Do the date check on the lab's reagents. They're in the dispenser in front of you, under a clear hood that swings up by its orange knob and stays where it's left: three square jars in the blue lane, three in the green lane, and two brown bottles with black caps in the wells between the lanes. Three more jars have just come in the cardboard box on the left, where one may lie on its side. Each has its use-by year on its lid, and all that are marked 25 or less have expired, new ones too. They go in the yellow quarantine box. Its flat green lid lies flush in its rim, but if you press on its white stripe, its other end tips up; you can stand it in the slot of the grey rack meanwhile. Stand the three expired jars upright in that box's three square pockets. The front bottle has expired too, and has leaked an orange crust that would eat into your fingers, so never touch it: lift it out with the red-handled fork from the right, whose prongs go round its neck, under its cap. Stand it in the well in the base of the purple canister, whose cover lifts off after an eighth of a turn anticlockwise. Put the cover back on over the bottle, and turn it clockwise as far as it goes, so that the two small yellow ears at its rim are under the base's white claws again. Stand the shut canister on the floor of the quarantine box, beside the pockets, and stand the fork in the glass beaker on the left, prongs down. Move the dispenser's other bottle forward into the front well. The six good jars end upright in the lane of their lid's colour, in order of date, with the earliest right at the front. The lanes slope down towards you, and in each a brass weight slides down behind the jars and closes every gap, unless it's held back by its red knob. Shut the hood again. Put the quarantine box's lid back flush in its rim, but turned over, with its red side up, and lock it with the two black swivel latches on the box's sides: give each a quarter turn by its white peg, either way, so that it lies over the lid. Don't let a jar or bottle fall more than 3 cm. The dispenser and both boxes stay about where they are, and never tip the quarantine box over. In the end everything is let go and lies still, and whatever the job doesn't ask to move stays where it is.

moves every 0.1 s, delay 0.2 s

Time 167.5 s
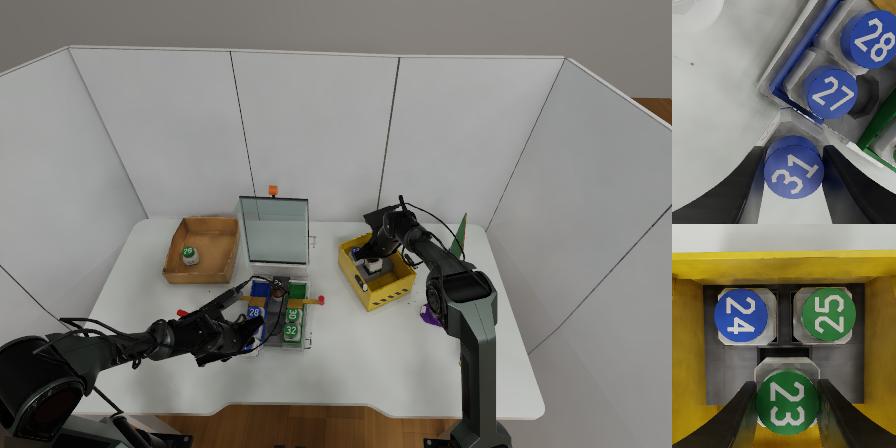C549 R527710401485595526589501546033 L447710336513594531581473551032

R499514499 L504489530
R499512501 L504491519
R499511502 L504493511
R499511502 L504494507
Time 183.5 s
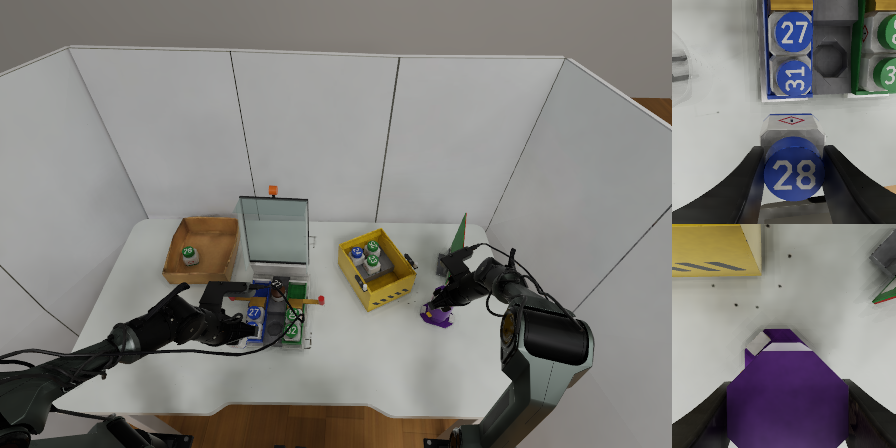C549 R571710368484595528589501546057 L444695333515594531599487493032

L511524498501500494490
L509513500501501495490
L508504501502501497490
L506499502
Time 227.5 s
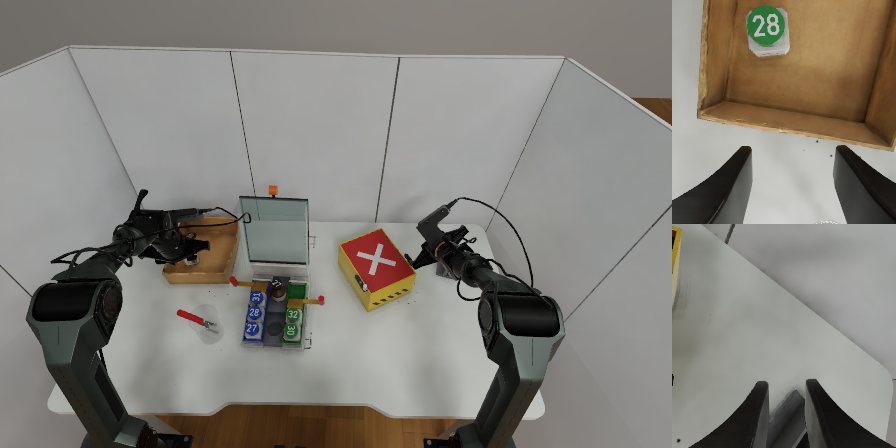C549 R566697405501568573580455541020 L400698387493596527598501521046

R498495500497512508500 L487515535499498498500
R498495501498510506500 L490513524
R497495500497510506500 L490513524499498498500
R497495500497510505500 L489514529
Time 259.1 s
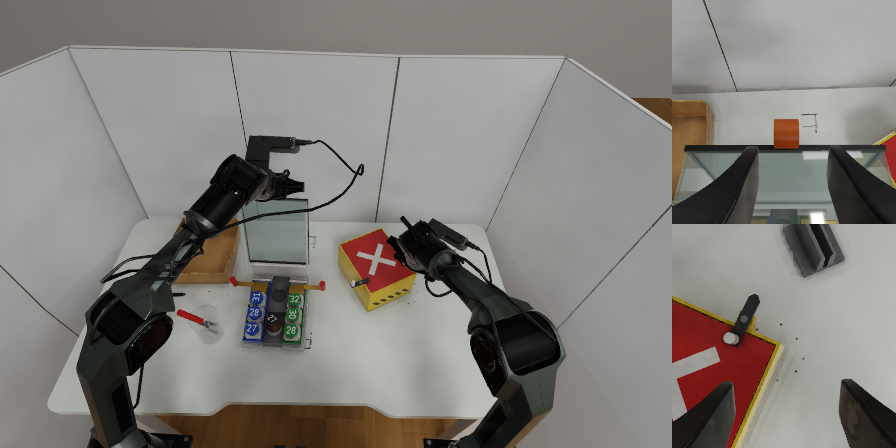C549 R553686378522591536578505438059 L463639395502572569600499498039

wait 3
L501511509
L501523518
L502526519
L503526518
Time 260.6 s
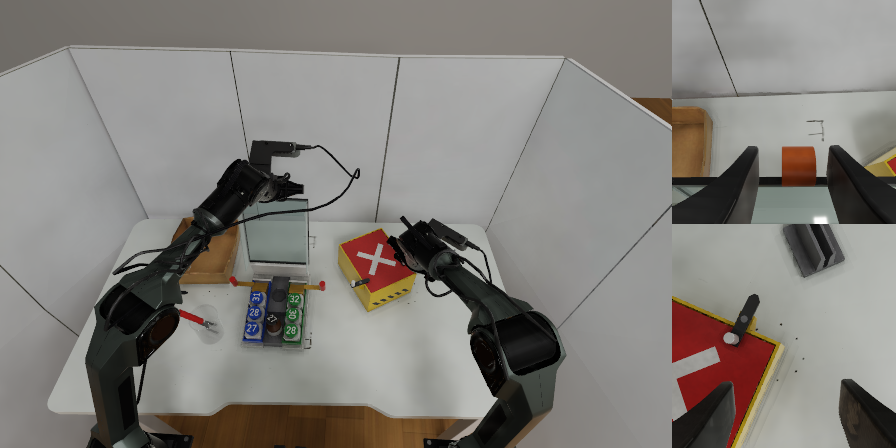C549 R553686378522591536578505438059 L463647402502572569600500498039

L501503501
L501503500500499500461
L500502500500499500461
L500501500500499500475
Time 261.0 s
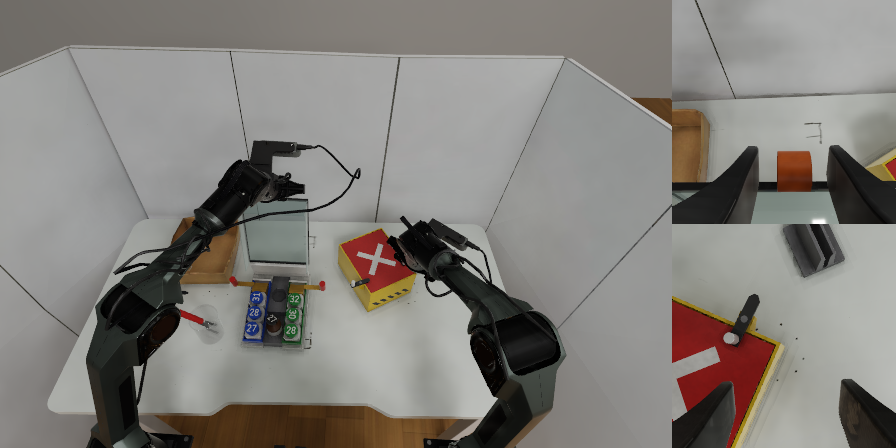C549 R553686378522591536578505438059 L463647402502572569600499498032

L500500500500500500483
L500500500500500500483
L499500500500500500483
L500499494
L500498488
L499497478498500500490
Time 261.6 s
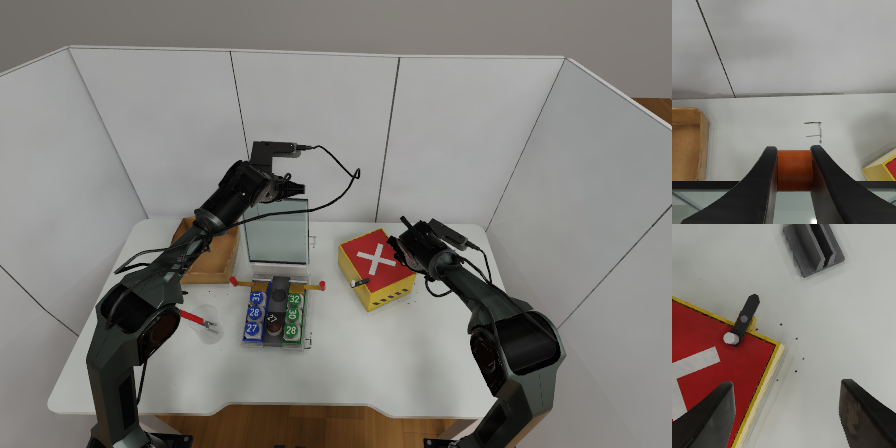C549 R553686378522591536578505438059 L463647402502572569600499498018

L499496467496500500490
L498497456494500501490
L497499449493500501490
L497501452493500501490
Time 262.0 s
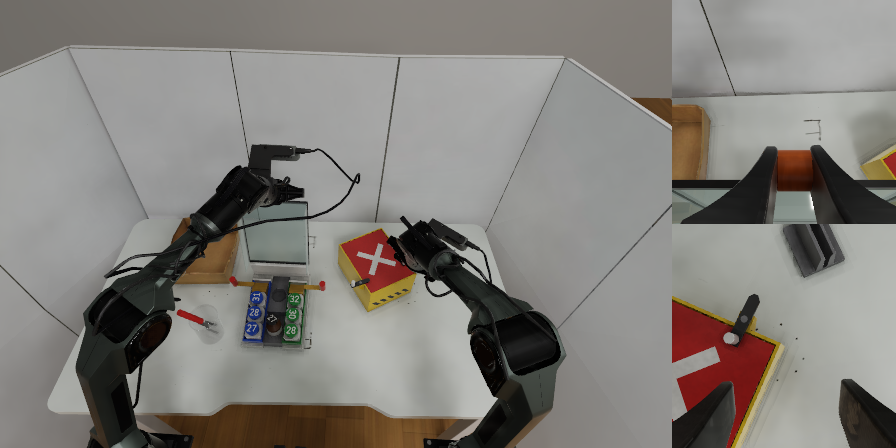C549 R553686378522591536578505438059 L463646396502572570600499498018

L497505451493500501490
L497508451493500501490
L498509454493500501490
L498513454492500501490
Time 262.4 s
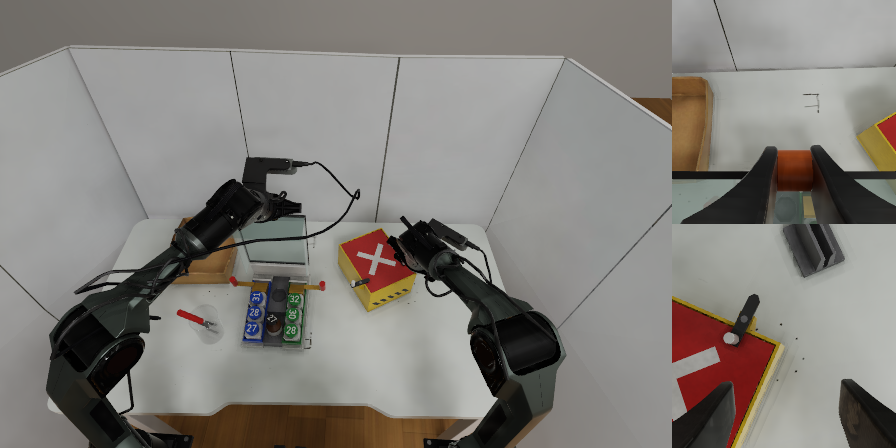C549 R553686378522591536578505438059 L462646384502574567600499498018

L498516452492500501490
L498517455493500501490
L498521456493500501490
L498524456493500501490
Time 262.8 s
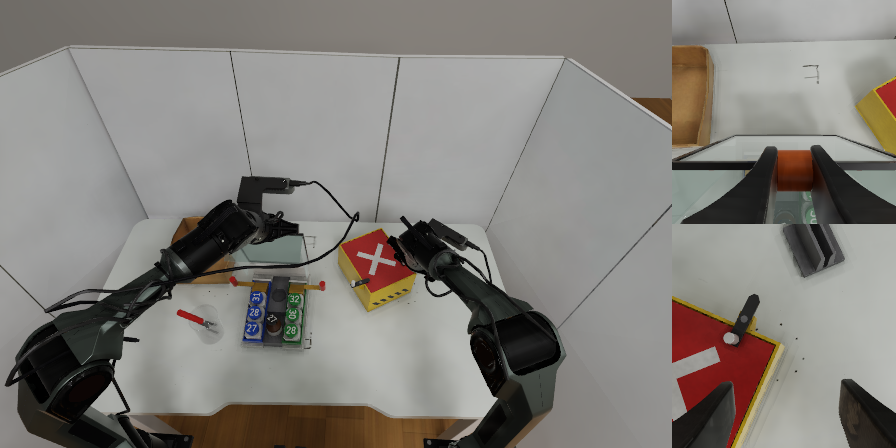C549 R553686378522591536578505438059 L462648370502577563600499498018

L499524460493500501490
L499527462493500501490
L499531462494500501490
L499530465494500501490
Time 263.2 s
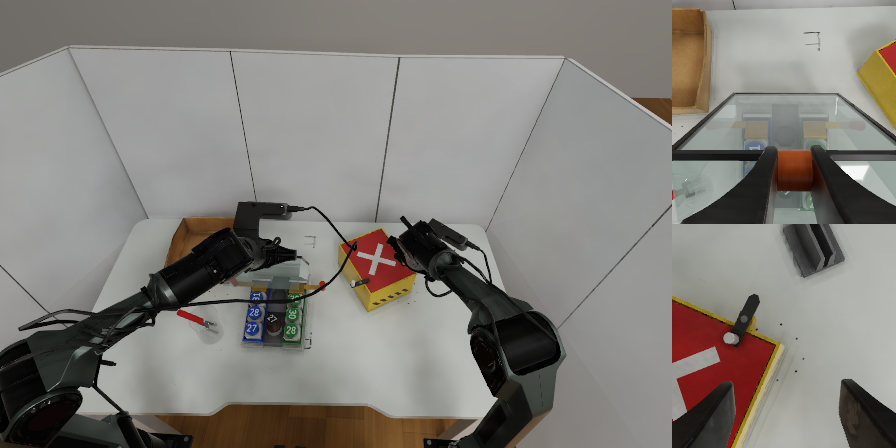C549 R553686378522591536578505438059 L462653359502580560600499498018

L500532468495500500490
L500534470495500500490
L500533474496500500490
L500534477496500500490
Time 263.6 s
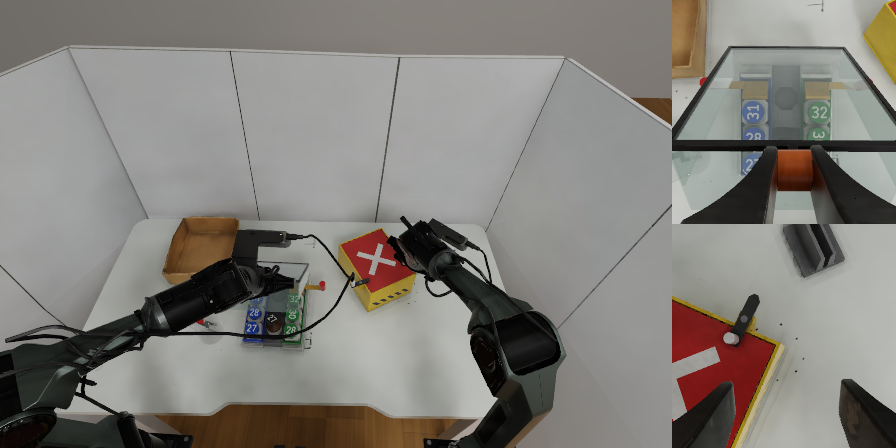C549 R553686378522591536578505438059 L461662348502583555600499498018

L500536479496500500490
L500533482497500500490
L501534485497500500490
L501536487497500500490
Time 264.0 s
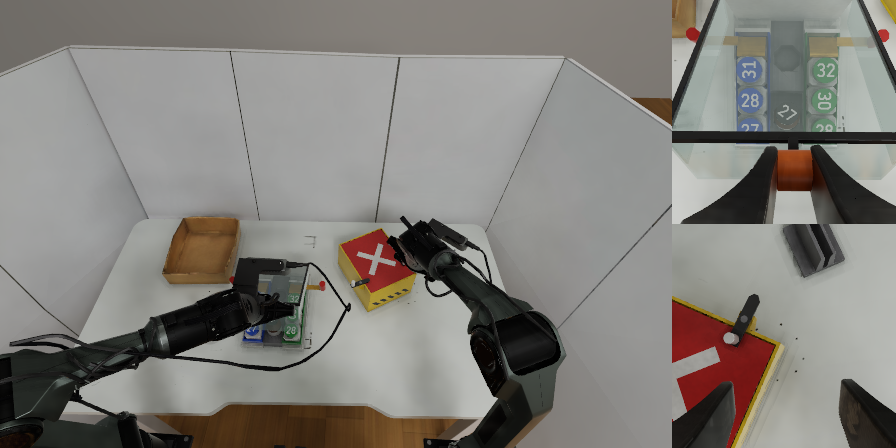C549 R553686378522591536578505438059 L461674339501587550600499499018

L501535488496500500490
L501537490496500500490
L501539493496500500490
L500537494496500500490
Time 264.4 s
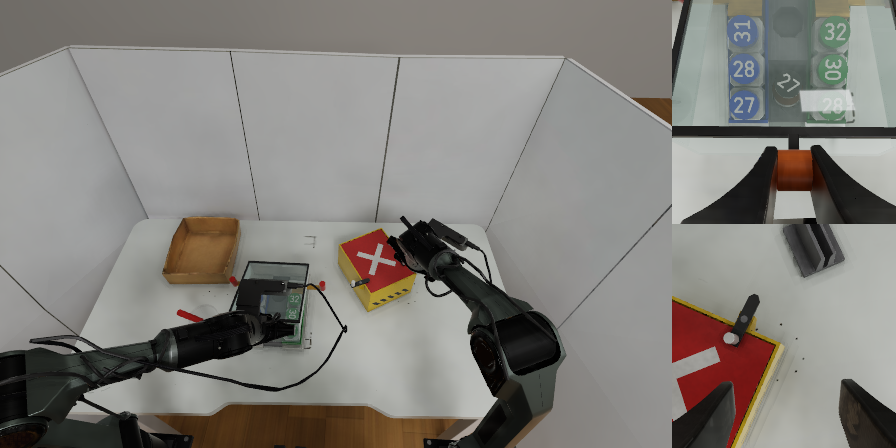C549 R553686378522591536578505438059 L461687334501589546600499499018

L501538497496500500490
L501536499496500500490
L501534500497500500490
L501526501498500500490
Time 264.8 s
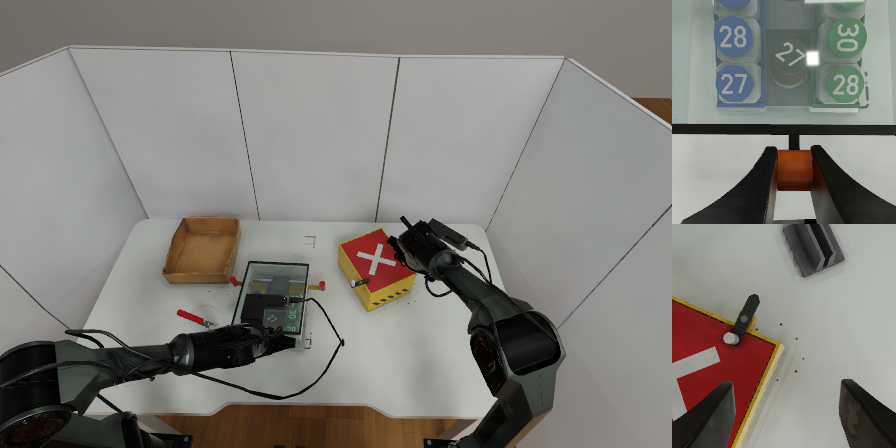C549 R553686378522591536578505438059 L461698332501591542600499499018

L501521502498500500490
L500517502
L500515502498500500490
L500513502
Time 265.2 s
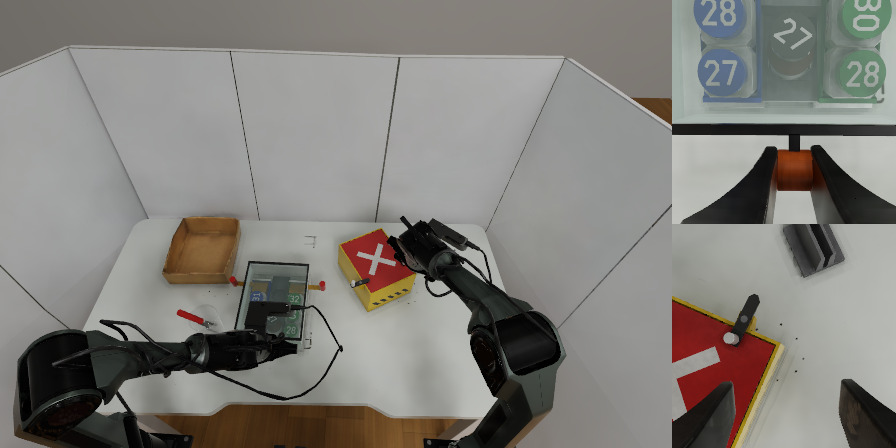C549 R553686378522591536578505438059 L461707332501592539600499499018

L501509501
L500508501
L500508502
L500509502499500500490
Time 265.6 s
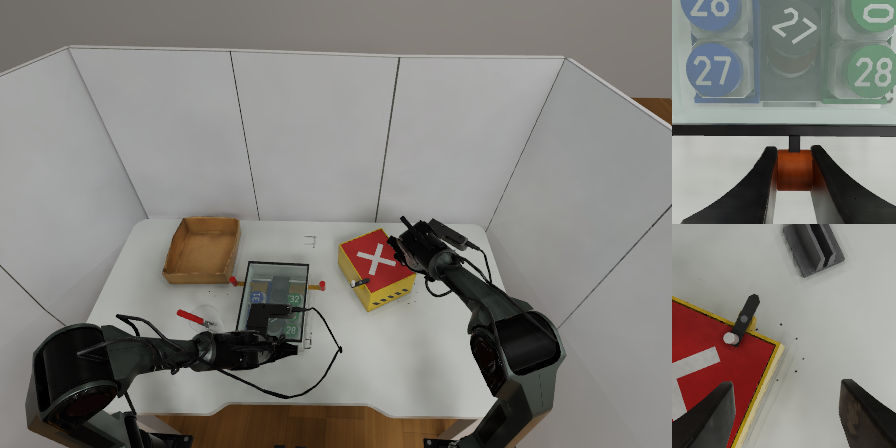C549 R553686378522591536578505438059 L461711333501593538600499499018

L500510502
L500506501
L501506501
L500506501
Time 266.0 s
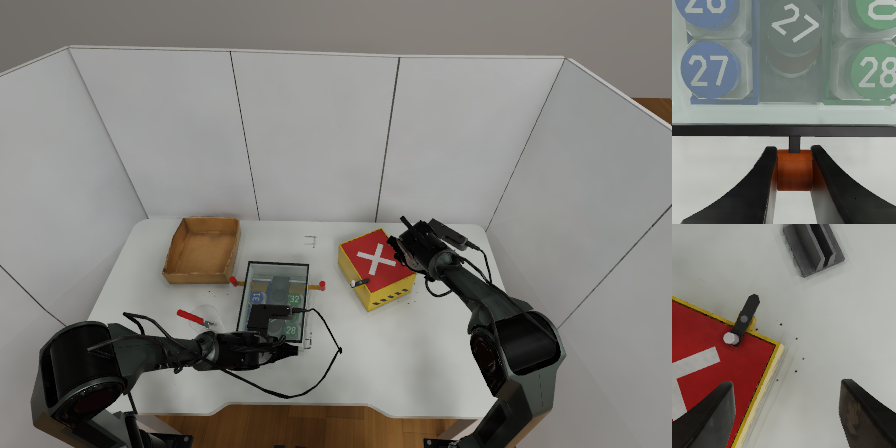C549 R553686378522591536578505438059 L461712333501593538600499499018

L500506501
L501506501
L500506501
L500506501
L500506501
L501506501
L501506501
L500506501
L500506501
L500506501
L500506501499500500523
L501506501499500500523
L500506501499500501518
L498502501
L498500501
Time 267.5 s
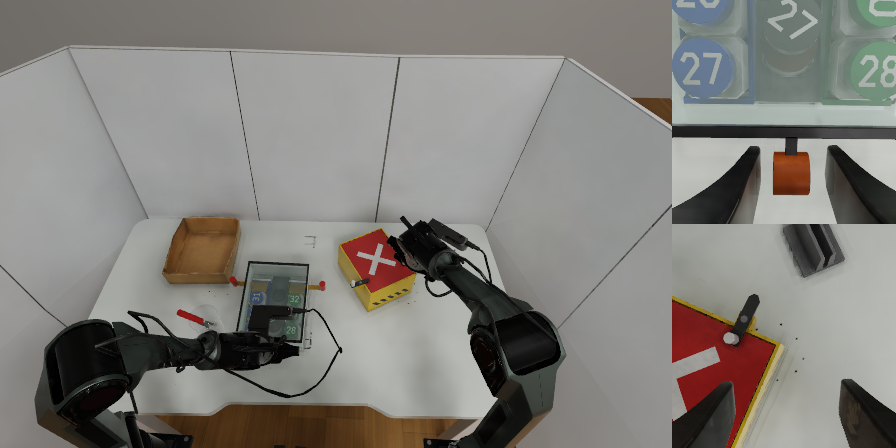C549 R553686378522591536578505438059 L462714333502593537600498499038

L499499501
hold
L499486495
L499473490
L499463486
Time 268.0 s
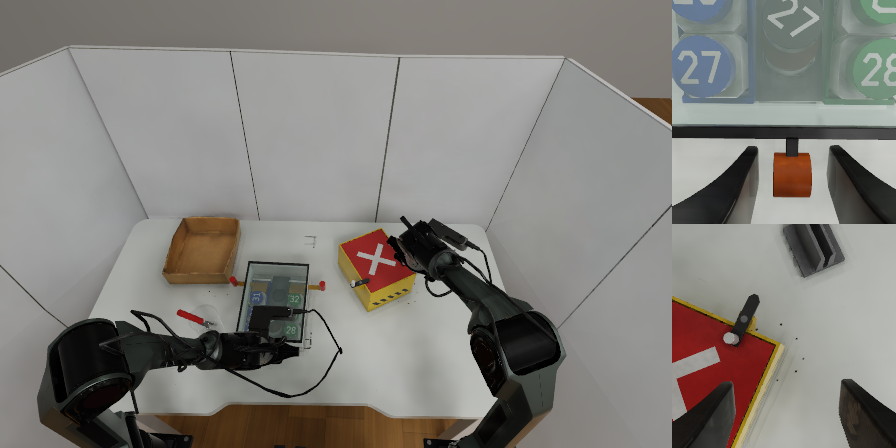C549 R553686378522591536578505438059 L461714333501593537600499499039

L500458483
L500471487
L500484492
L501493496
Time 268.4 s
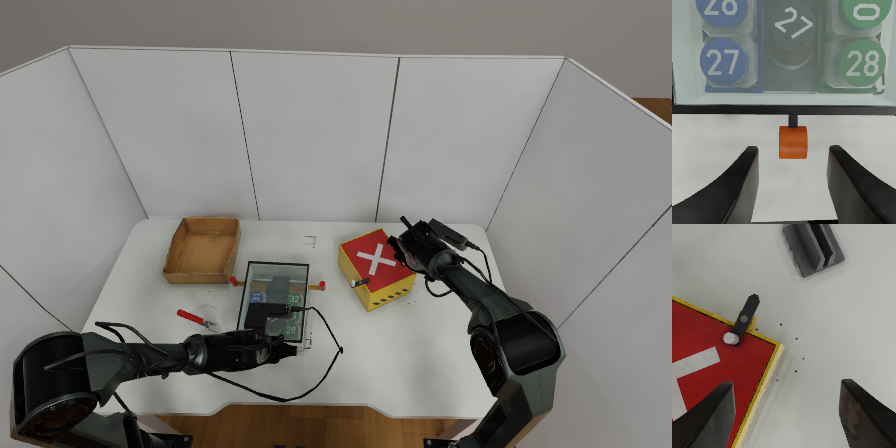C549 R553686378522591536578505438059 L461703329500593537600500499039

L502495497
L503495497
L503495497
L502496498
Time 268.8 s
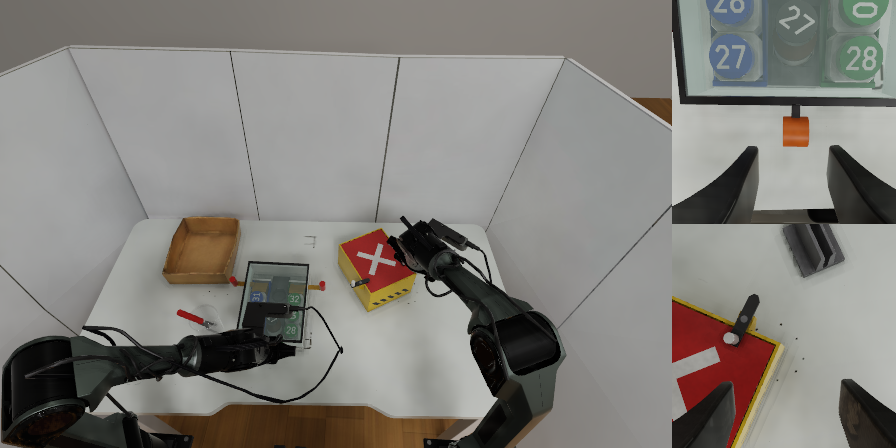C549 R553686378522591536578505438059 L460702329500593537600501499039

L501498499
hold
hold
hold
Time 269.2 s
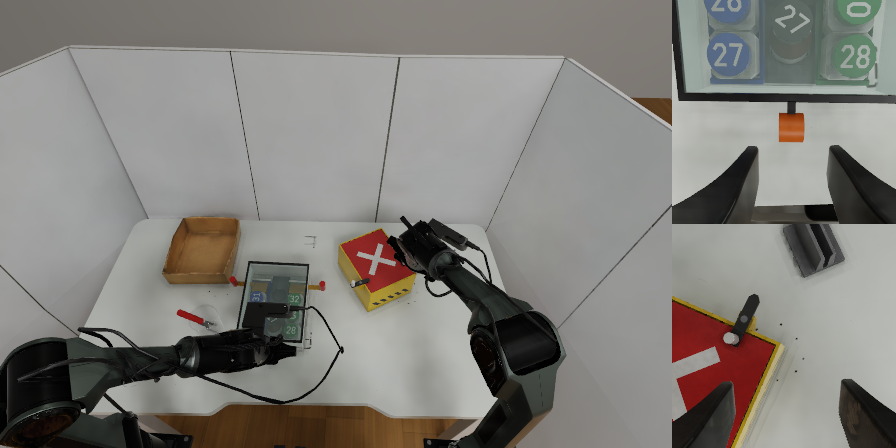C549 R553686378522591536578505438059 L461701328501593537600500499039

hold
hold
hold
hold
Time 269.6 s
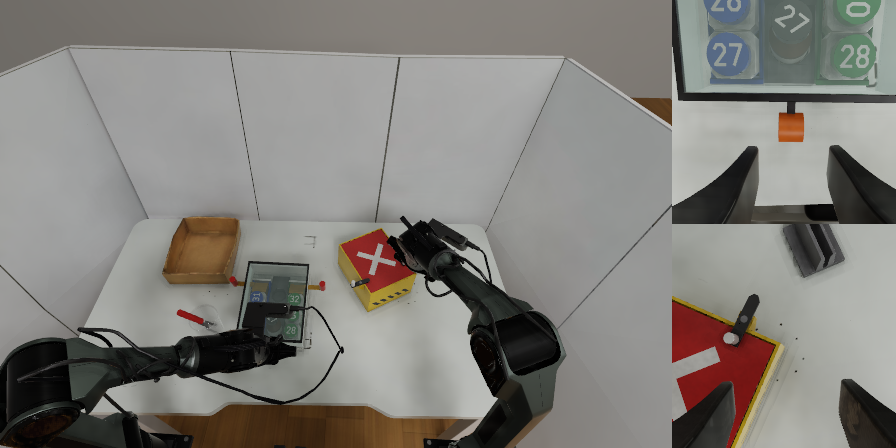C549 R553686378522591536578505438059 L461701328501593537600500499039

hold
hold
hold
hold
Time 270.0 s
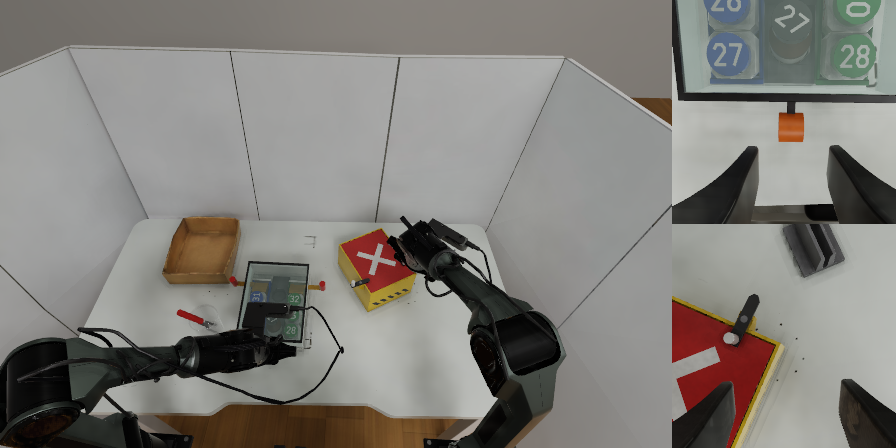C549 R553686378522591536578505438059 L461701328501593537600500499039

hold
hold
hold
hold
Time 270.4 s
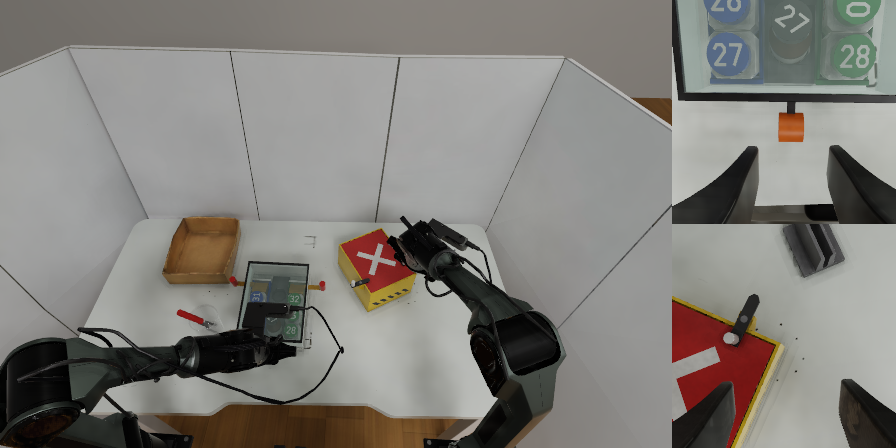C549 R553686378522591536578505438059 L461701328501593537600500499039

done
